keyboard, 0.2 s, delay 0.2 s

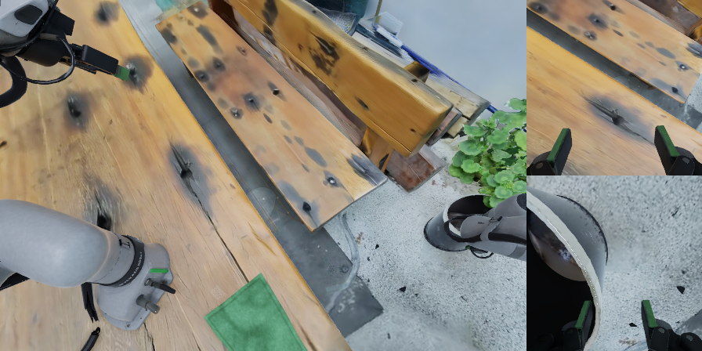R 590 1136 247, -1 100 -5, -35 -5 -94, 58. L -389 326 451, 18 89 41, 91 0 -40, 91. Camera 1404, -17 87 46, 98 19 0

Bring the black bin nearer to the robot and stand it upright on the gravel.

R> a2 f2 s5 x1
